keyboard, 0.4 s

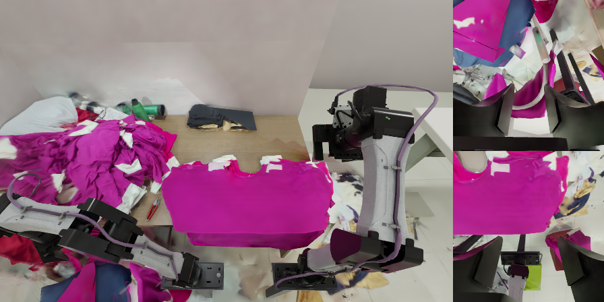R 314 507 381, 1 87 50, 100 0 -1, 87. L -478 681 159, -4 100 2, 69 1 72, 46. Camera 822, 0 78 63, 100 1 0

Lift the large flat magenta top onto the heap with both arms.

L> d52 r22 w91 i2 q7 l1
